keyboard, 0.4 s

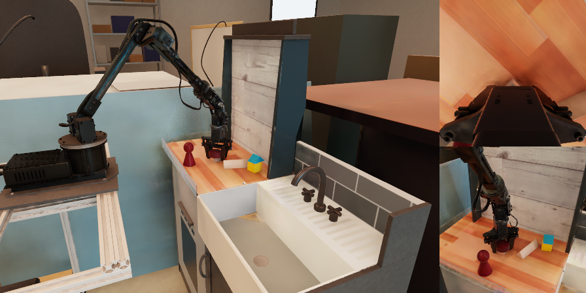R -12 347 847, 0 100 1, 93 1 -38, 40. Camera 362, 0 35 94, 100 0 0

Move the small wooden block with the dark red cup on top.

> d1 z15
